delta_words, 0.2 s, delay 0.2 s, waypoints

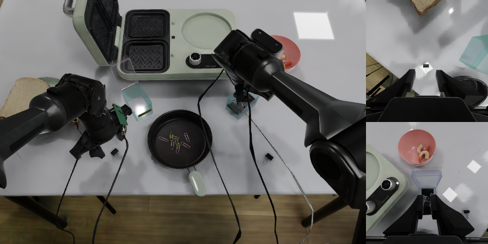R 163 578 413, 33 89 32, 67 1 -74, 13. L -175 624 272, -1 100 -1, 66 1 75, 44. Camera 680, 0 88 47, 100 0 0

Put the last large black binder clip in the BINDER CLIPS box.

R right 3 down 21 tipright 1 close 13 L right 1 away 1 tipaway 0 open 1
